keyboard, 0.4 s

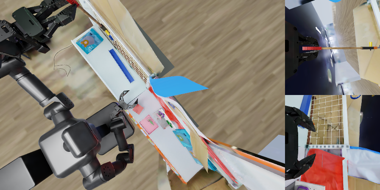R -60 1003 136, 68 9 73, 73 0 -68, 95. L -233 360 348, 77 5 63, -60 -28 75, 16. Camera 1194, 0 99 12, 100 0 0

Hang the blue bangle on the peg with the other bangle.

L> d1 f9 s19 k1 x16
